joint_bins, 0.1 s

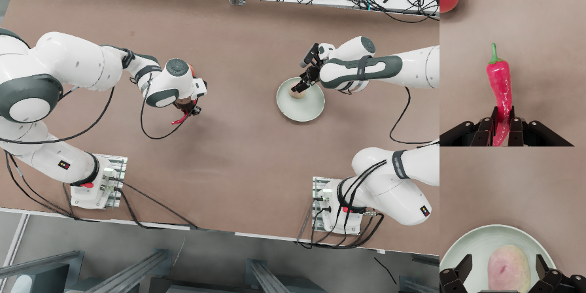R joints -50 28 63 -142 -1 164 -51, 477 -319 74, 5 43 -90, 87 -47 -18, 89. L joints -21 11 -28 -142 8 150 -38, 292 157 69, 0 0 -100, -34 -94 0, 19. Camera -141 -15 1136, 26 2 -96, 9 -100 1

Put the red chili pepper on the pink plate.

120 125 138 128 130 124 128 255 131 123 130 124 123 127 134 1
